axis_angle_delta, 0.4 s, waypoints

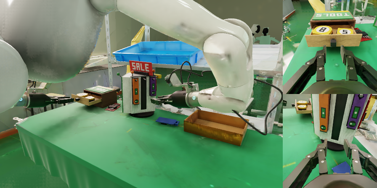R 367 -140 131, 43 86 -27, 90 -42 10, 38. L 255 350 83, 97 -8 -24, -9 -100 -1, 33. Camera -435 -534 422, 82 49 -28, 51 -86 0

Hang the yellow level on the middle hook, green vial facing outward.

right position: 1.5 -9.3 -2.0; rotation: -0.89 0.23 0.39 29.0; gripper: 3.8
left position: 0.0 0.0 0.0; gripper: 3.4
